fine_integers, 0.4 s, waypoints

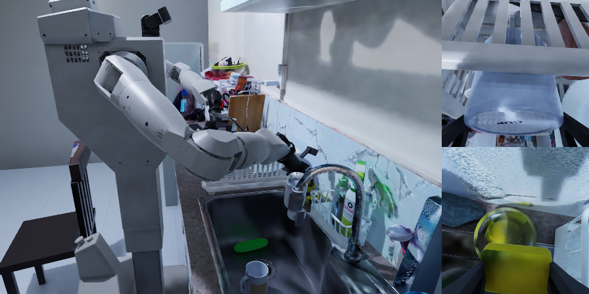R 654 -222 305, 62 4 -78, 18 -98 10, 52. L 351 61 391, 3 -57 -82, 100 7 -1, 82. Camera 168 -1190 826, 14 93 -34, 99 -15 0
65402,-22229,30508,29176,3225,10213,5229,35136,6086,39105,18028,19411,-5706,8216

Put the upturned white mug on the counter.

59041,-25134,28400,30104,2534,9139,4919,34225,9259,46708,15916,18711,-6661,4168
